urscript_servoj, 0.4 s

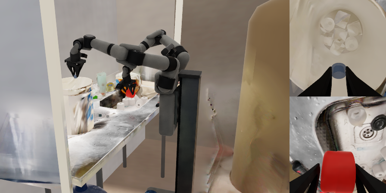R joints -115 38 -102 -114 65 67 -39, 339 -135 112, -12 -18 -98, 95 -32 -6, 51. L joints -105 55 -71 -77 16 18 -92, 520 261 333, 12 -8 -99, -99 -2 -12, 20. Torso joints 609. Base. Camera -339 1697 796, 28 -90 -34, -96 -30 0
servoj([-1.9987, 0.6697, -1.7784, -1.9832, 1.1370, 1.1717, -0.6811]) # right
rq_move(112) # right
servoj([-1.8324, 0.9522, -1.2450, -1.3510, 0.2866, 0.3078, -1.6119]) # left
rq_move(199) # left
set_torso([0.609])
set_base([0.000, 0.000, 0.0000])

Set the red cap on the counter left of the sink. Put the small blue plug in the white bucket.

servoj([-1.9819, 0.5816, -1.7248, -1.9945, 1.1230, 1.1237, -0.6721]) # right
rq_move(171) # right
servoj([-1.8057, 0.9423, -1.2148, -1.2683, 0.2737, 0.2582, -1.6135]) # left
rq_move(241) # left
set_base([0.000, 0.000, -0.0003])
